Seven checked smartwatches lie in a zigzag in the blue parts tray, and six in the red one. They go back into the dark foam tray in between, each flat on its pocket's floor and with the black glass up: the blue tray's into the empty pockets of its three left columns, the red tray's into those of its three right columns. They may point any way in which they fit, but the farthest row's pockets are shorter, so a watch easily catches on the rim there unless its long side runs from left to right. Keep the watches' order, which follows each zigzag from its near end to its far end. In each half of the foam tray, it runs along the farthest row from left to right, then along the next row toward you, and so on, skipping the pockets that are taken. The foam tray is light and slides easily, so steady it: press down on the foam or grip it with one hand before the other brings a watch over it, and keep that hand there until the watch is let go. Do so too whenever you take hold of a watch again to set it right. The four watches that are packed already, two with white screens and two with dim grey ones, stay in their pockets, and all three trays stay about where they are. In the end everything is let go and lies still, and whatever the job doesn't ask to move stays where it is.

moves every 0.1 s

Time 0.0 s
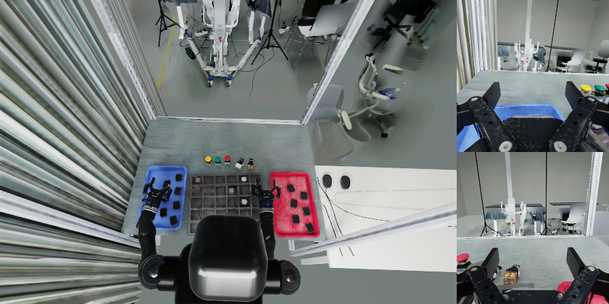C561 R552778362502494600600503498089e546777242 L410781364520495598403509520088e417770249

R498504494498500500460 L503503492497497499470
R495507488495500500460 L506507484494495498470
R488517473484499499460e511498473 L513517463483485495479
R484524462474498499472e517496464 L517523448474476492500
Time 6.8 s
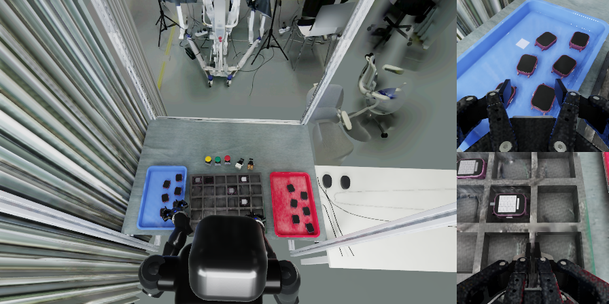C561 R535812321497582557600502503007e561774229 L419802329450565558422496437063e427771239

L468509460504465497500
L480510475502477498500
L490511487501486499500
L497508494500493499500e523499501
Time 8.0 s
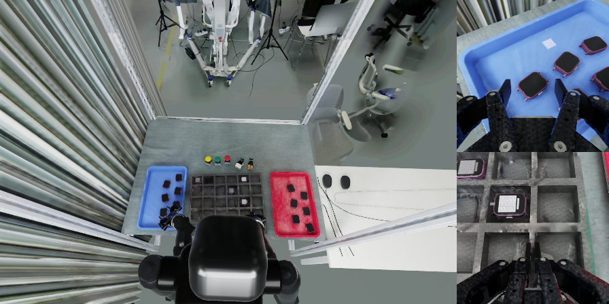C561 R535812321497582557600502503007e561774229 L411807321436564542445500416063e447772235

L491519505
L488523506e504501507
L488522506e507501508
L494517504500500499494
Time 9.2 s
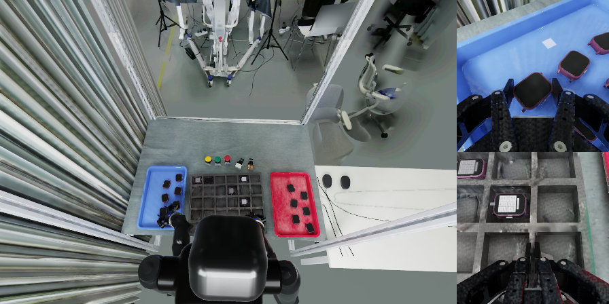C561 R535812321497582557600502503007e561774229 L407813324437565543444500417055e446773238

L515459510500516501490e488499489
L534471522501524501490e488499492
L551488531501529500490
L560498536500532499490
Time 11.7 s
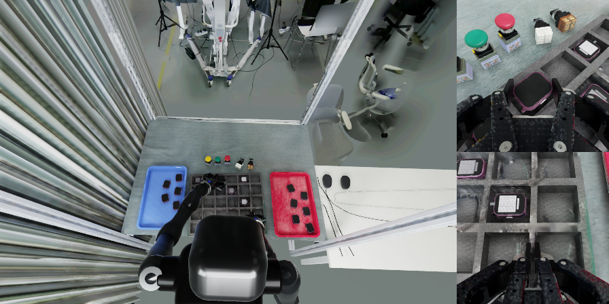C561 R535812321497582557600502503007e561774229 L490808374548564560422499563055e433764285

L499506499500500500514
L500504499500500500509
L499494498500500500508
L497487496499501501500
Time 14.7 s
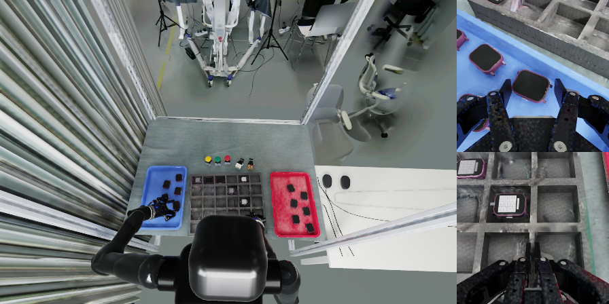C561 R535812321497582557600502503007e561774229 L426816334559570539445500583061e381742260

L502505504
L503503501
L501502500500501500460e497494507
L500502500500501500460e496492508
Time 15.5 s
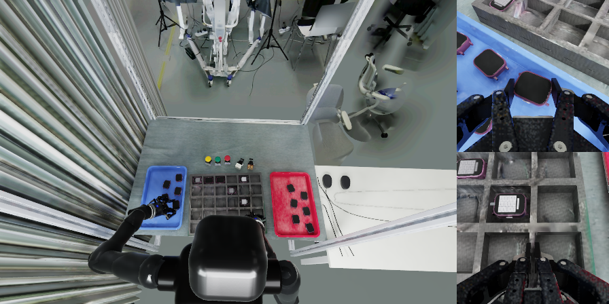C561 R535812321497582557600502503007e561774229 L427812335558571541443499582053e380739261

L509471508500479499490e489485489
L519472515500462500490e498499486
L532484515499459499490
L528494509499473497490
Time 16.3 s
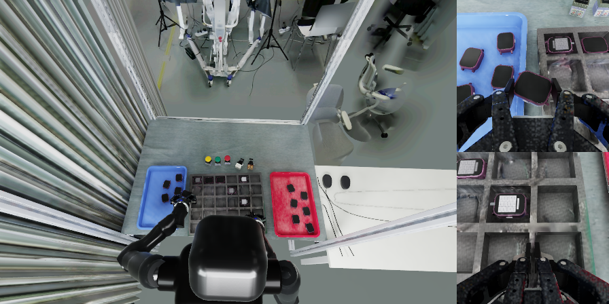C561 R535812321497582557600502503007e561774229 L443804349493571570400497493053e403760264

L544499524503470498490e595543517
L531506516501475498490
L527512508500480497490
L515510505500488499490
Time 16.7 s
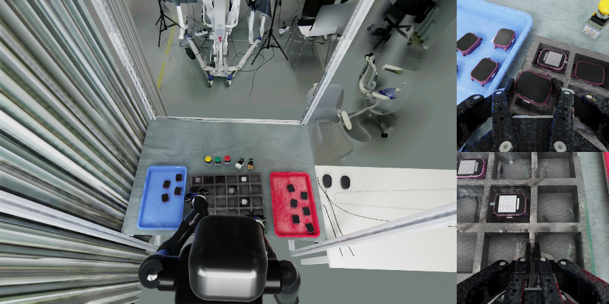C561 R535812321497582557600502503007e561774229 L452807354471571564409499459053e433771266

L512507502500493499490
L505501503502497501490e518502496
L506498502e510501497
L505498502
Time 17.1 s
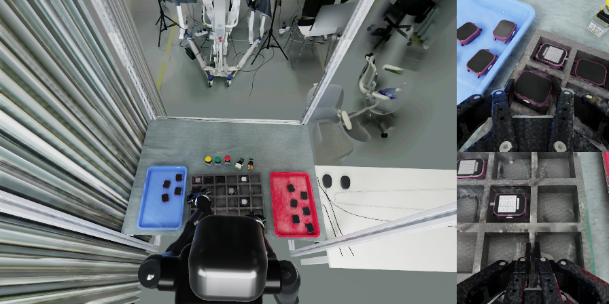C561 R535812321497582557600502503007e561774229 L453809354468572562411499454053e441772264

L505496503
L505496504
L505496504
L503496503
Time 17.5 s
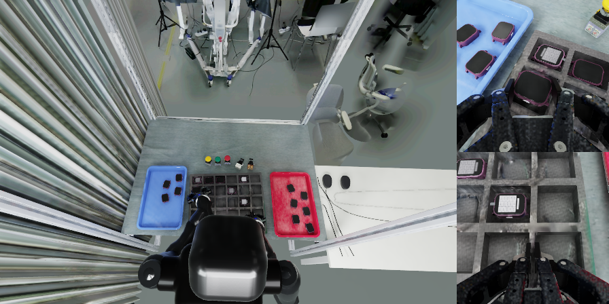C561 R535812321497582557600502503007e561774229 L454808354468571563411499455053e441772264

L502498502
hold
hold
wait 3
L499503499500488500490
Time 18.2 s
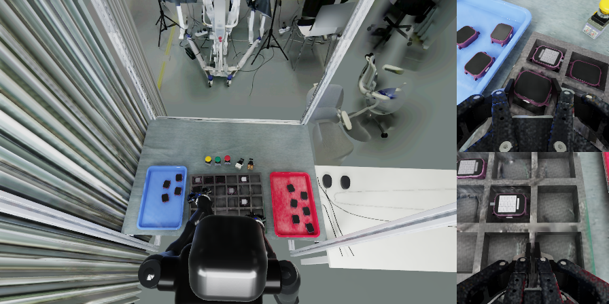C561 R535812321497582557600502503007e561774229 L453808355465570563412499452053e442772265

Re500500500 L499503499500488500490e528499500
L507503499499496498490
hold
hold
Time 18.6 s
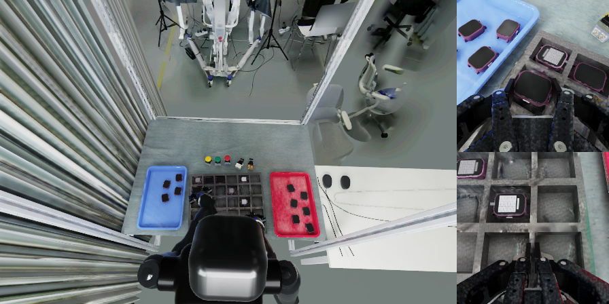C561 R535812321497582557600502503007e561774229 L454809354462570560415499447053e447772264

hold
L499500500500506499490
L499502501500512499490
L496503498500507500514e496502489
L498503497500502501508e507501491
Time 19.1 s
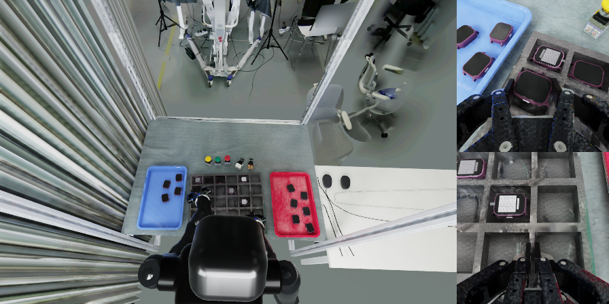C561 R535812321497582557600502503007e561774229 L454809355468570564410500456057e444773262

L500495497500500500506
L497488497
L477485492499503499490
L459488485498505499490
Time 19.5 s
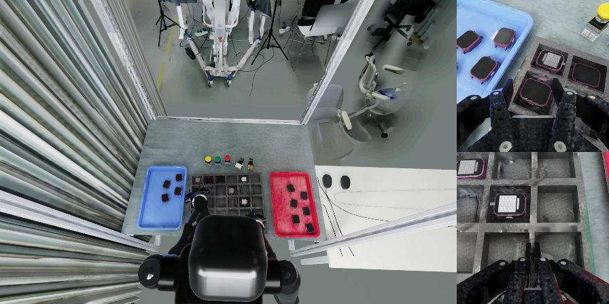C561 R535812321497582557600502503007e561774229 L449804353472571564409501459055e441773259

L441495478497505500493e457500472
L437500475497506500500e456497468
L434503473496505500500
L434502474496505501500
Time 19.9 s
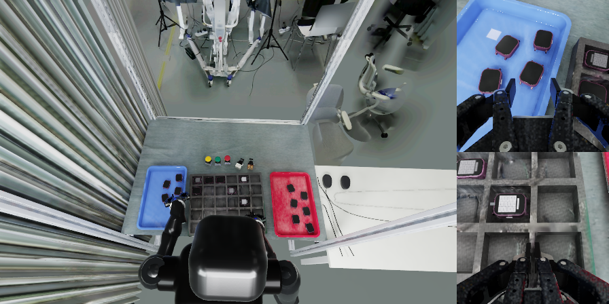C561 R535812321497582557600502503007e561774229 L425804345479575563406501467051e423771249

L444502478497505501500
L453503481498504501500
L471506487498502500500
L483509492498501500500
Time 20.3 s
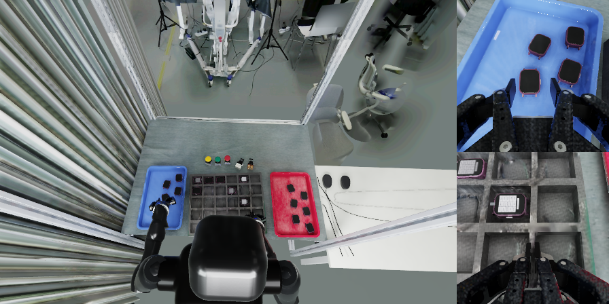C561 R535812321497582557600502503007e561774229 L410805340482576563404500472051e411767242

L494507496
L497503497
L500501498
L500501498
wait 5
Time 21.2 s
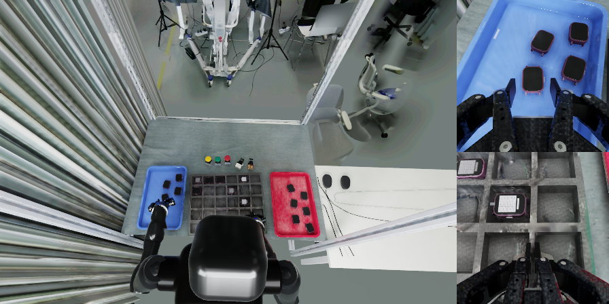C561 R535812321497582557600502503007e561774229 L409806339482576562404500472051e411767242

L498509505
L497519510
L498522513
L500522513
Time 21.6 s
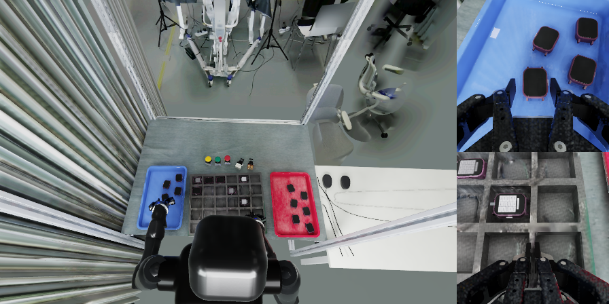C561 R535812321497582557600502503007e561774229 L407813343482576562404500472051e412768245

L500516510500501500494
L501510507500501500494
L501505505
L502503503
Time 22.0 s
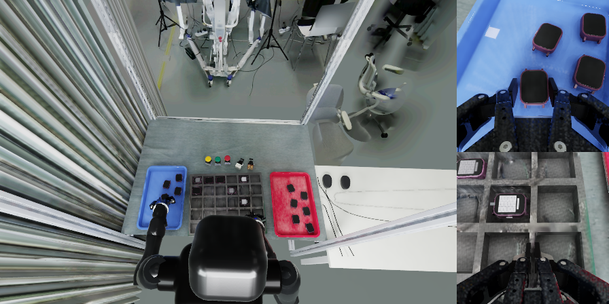C561 R535812321497582557600502503007e561774229 L406817345482576562404499473045e413768247

L503501502500500499460
L503501502500500499460
L502493502500500500460
L502485501501500500460
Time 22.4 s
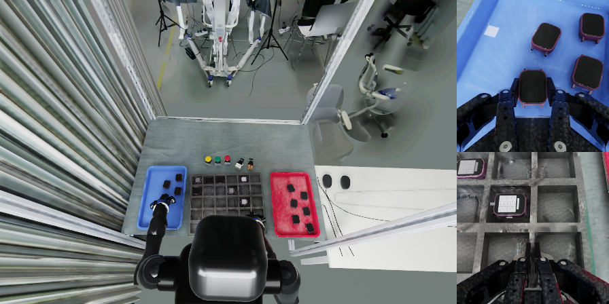C561 R535812321497582557600502503007e561774229 L407815345483577562404500473041e413768248

L509469503501502500460
L514459503500503501490
L537469510501505501490
L557484514502507501490
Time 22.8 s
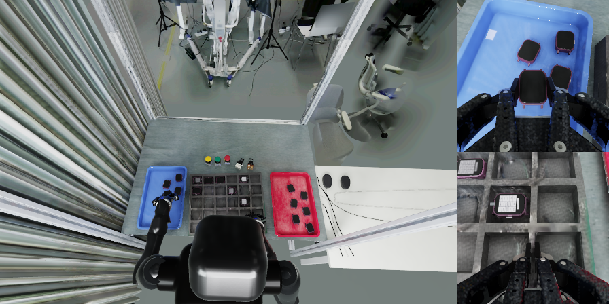C561 R535812321497582557600502503007e561774229 L417804347485577562403499477041e413768250

L571495514501508499490
L570497515501507499490
L570498515501507500490
L570498515501507500490
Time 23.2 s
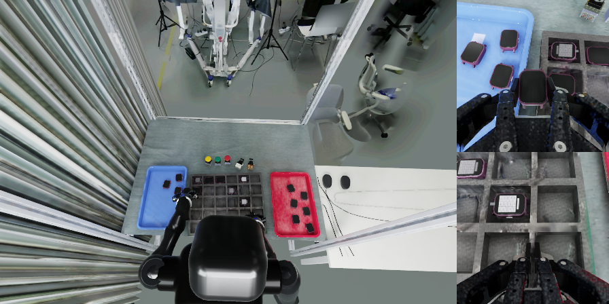C561 R535812321497582557600502503007e561774229 L445804351491577564401499487041e426772257

L568498514501507499490
L565498514501507499490
L552502511500505500490
L542506509500504500490
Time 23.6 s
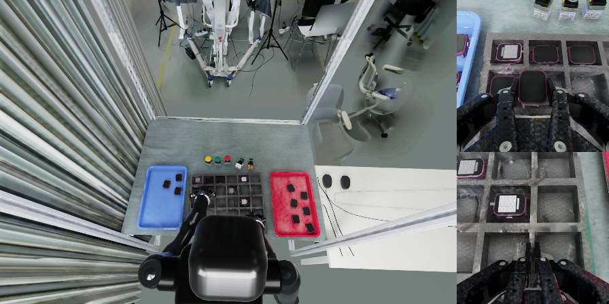C561 R535812321497582557600502503007e561774229 L468805354497577564400500495040e438772264

L524509506
L511509503501502500490e495498508
L502506501e490498506
L498501502
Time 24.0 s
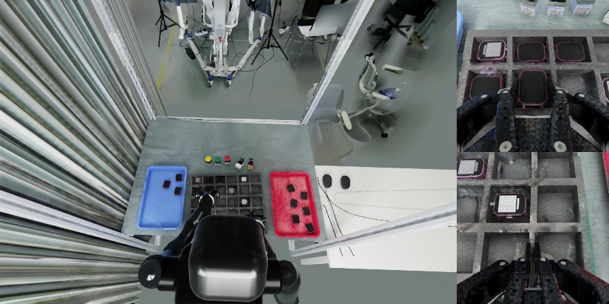C561 R535812321497582557600502503007e561774229 L472808355498577564400500497040e439772266

L500499502
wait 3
L500503500
L500506499
L500506498500500500524
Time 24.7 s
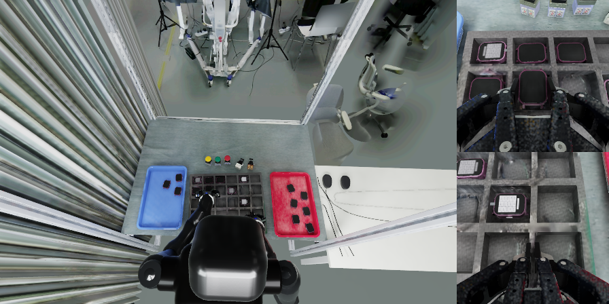C561 R535812321497582557600502503007e561774229 L472809356498576565400500497041e438772266

L500504498499500500524e492499504
L499495498499503500521e484497507
L494485501500506501506
L472484500499518501500
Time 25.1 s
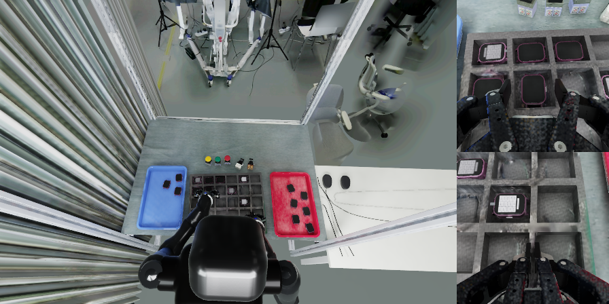C561 R535812321497582557600502503007e561774229 L471806354505577563400501507063e430770268

L452489497498528501500
L427494498499532504500
L425499495499535504500
L419500495498535504500
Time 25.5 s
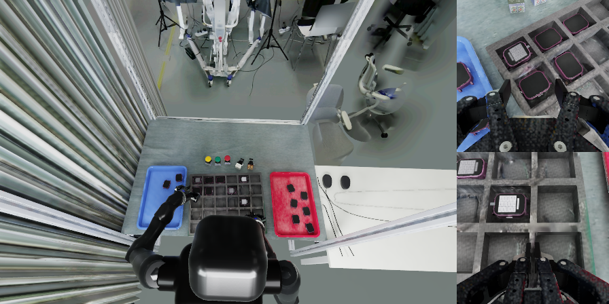C561 R535812321497582557600502503007e561774229 L449805353535579551417501555064e402759268

L420499496498534504500
L430499499499529504500
L442501499498525503500
L465504500499517502500
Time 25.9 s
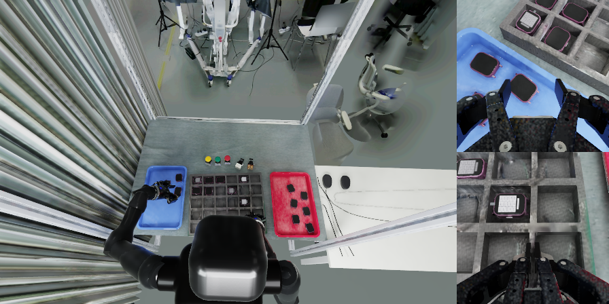C561 R535812321497582557600502503007e561774229 L426806352551580531446501584064e387743275

L474505504500509504500
L490504502500505503500
L493500502500502503500
L498499501
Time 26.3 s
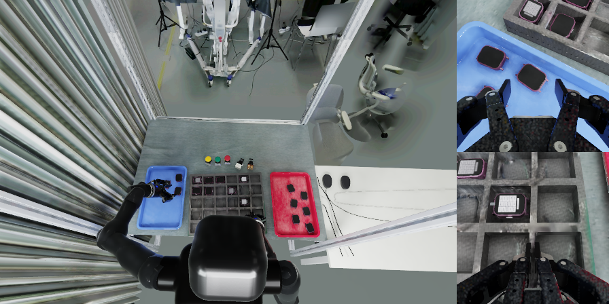C561 R535812321497582557600502503007e561774229 L421807353551581528451500587064e384735281

hold
hold
hold
L504510503
L509519506
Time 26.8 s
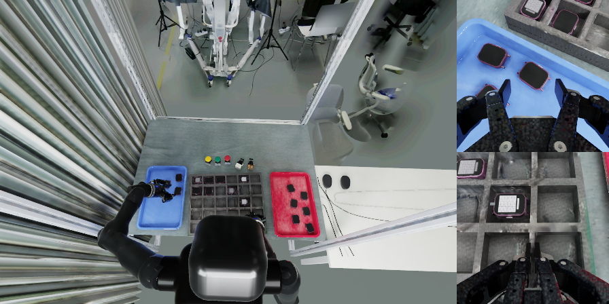C561 R535812321497582557600502503007e561774229 L421809353550582529451499587064e385736282

L515523506
L515522507e514504518
L511516506500501499494e509498517
L507509505500501500494
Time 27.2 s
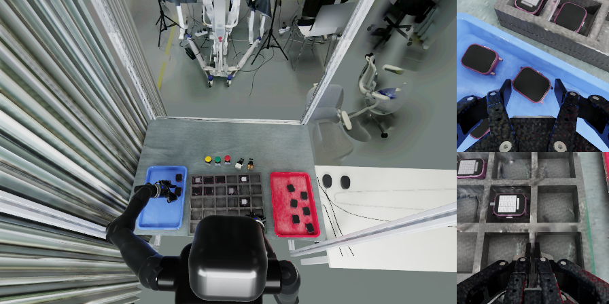C561 R535812321497582557600502503007e561774229 L426817355550582528452500588061e390738287

L504504503
L504503501
L502502501500500500460
L502502500500500500460e499492507
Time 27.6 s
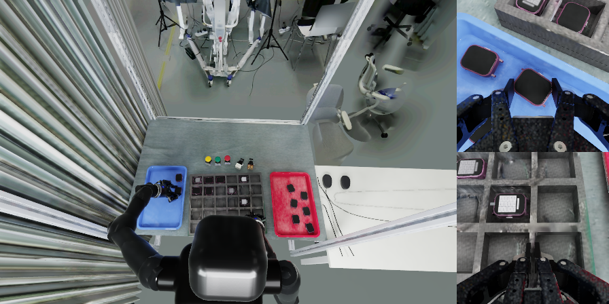C561 R535812321497582557600502503007e561774229 L426818356550581528451500587054e390738288

L502491500500500500460e493485506
L500482499499501501460
L515466502500499500460
L531457502501497499490
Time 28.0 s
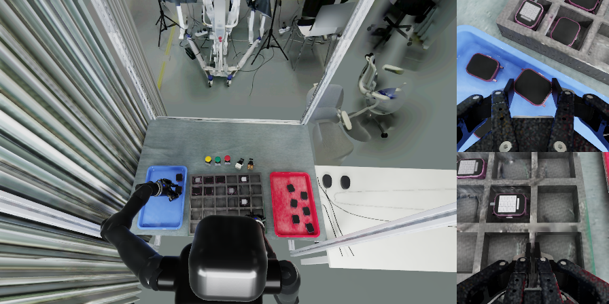C561 R535812321497582557600502503007e561774229 L430809355549583528450500587054e388733289

L556469503501497498490
L569488503501497499490
L584498500500498498490
L584499499500497498490
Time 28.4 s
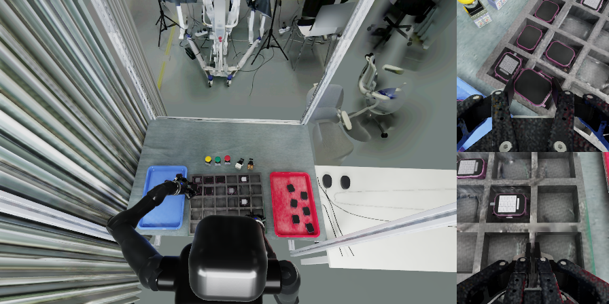C561 R535812321497582557600502503007e561774229 L456804357546582533445498583054e393736292

L583499499499498498490
L581499499499498498490
L570501500
L559505499500499499490
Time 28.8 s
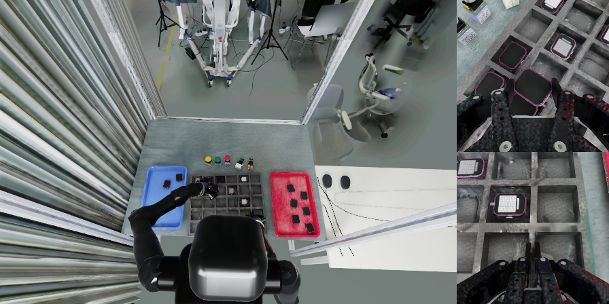C561 R535812321497582557600502503007e561774229 L484805356546582534441500581054e409744299

L534511500e528516503
L519512499e517513498
L505510498
L503503498
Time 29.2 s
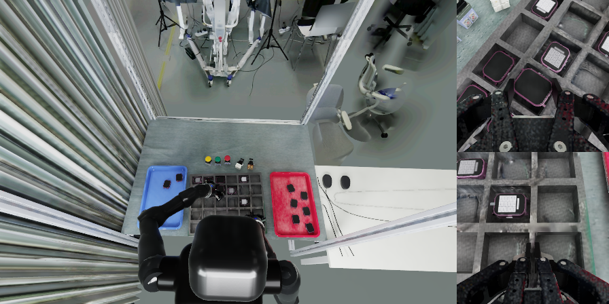C561 R535812321497582557600502503007e561774229 L491808356546582534441500581054e416748300

hold
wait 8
L500503500
L499506499
L499506499500499500514
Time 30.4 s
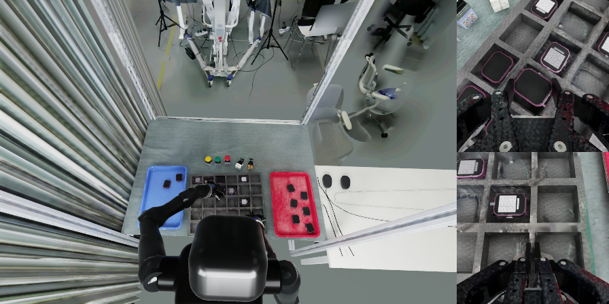C561 R535812321497582557600502503007e561774229 L491809356547582534441500581054e416749299

L499504499500499500508
L497494499500499500506
L494486500500497500500
L469485502501492500489
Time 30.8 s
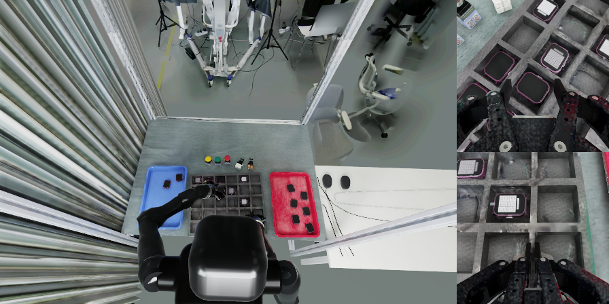C561 R535812321497582557600502503007e561774229 L489806355546581537438499579060e413748298

L447488503501487499489
L428497502500483500493
L425501501501483500500
L423503500501483500500
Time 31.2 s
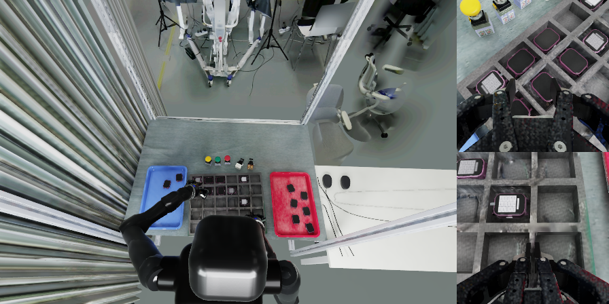C561 R535812321497582557600502503007e561774229 L464803358538579548423499563051e398745289

L422503500500482499500e468493465
L422503500500482499500e472493466
L423504499500482499500
L423504499500483500500
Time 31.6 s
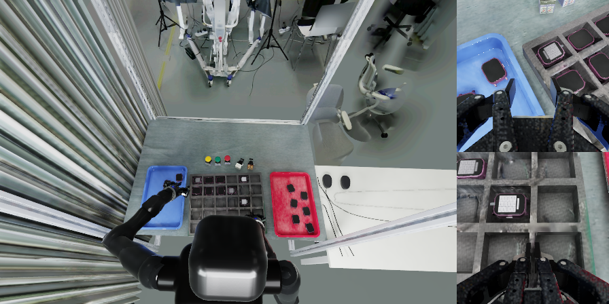C561 R535812321497582557600502503007e561774229 L434804360527577557410500543051e386741277

L423502500501483500500
L432503499501484500500
L441504499500486500500
L463507499499491500500
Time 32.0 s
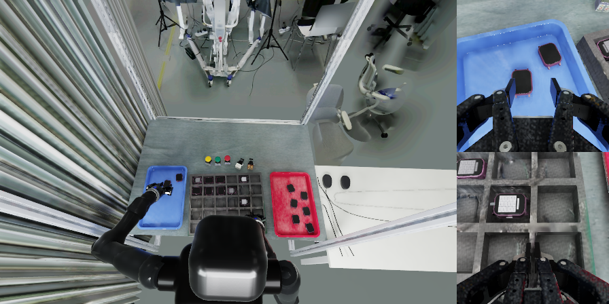C561 R535812321497582557600502503007e561774229 L409805361515576563403500524051e381737271

L478508499500494500500
L493506498
L498504498
hold
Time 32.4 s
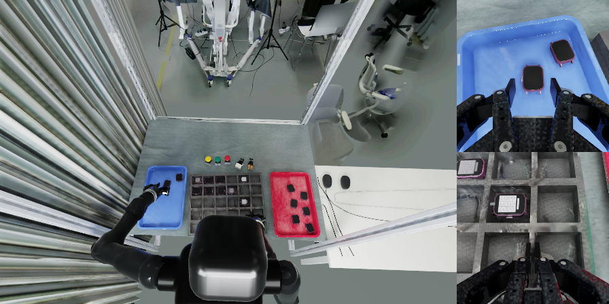C561 R535812321497582557600502503007e561774229 L406806361513576564402499520051e381738271

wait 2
L501509505
L502518511
L505522514
L505521515500499500500
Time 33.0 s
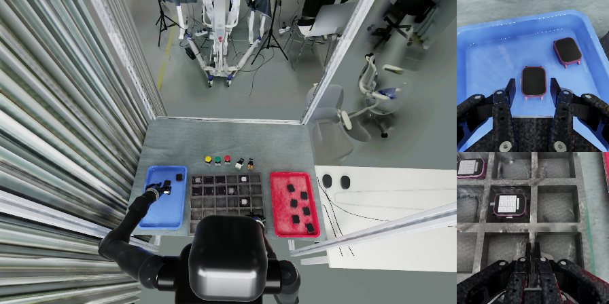C561 R535812321497582557600502503007e561774229 L406813365513576564402500519051e385742274

L504515511500499500494
L503509507500500500494
L501505504
L501502503
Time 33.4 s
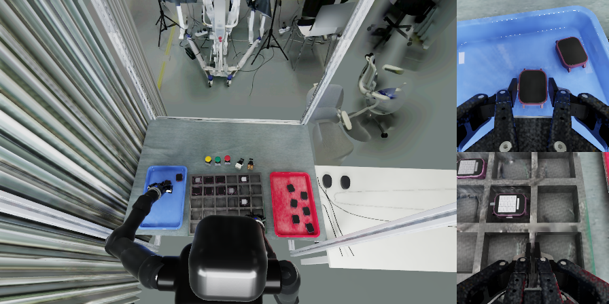C561 R535812321497582557600502503007e561774229 L407817367512576564402501518046e389744277

L501501502500501501460
L500500501500501501460
L500492500500501501460
L500483500500501500460
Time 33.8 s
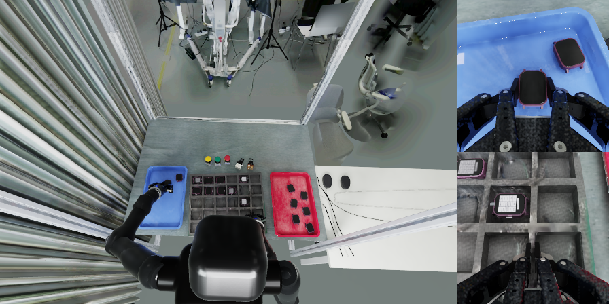C561 R535812321497582557600502503007e561774229 L408815367513576563402500519041e388744276

L507468495500498500460
L515457490500496501490
L538471477500495500490
L553489467500494500490
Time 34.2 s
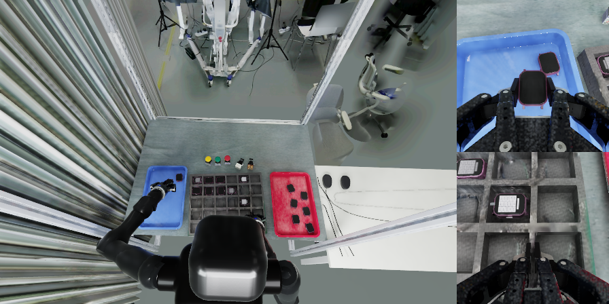C561 R535812321497582557600502503007e561774229 L417802361507576565401499511041e385741273

L564501460499495499490
L565502461499496499490e522530490
L564502462500496499490e529534492
L564503463500495498490
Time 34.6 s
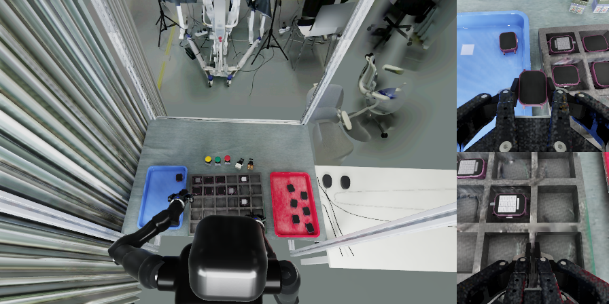C561 R535812321497582557600502503007e561774229 L441803346500576565400499502041e393752269

L554507469499496498490
L544509477500497498490
L524513485499497499490
L511516491
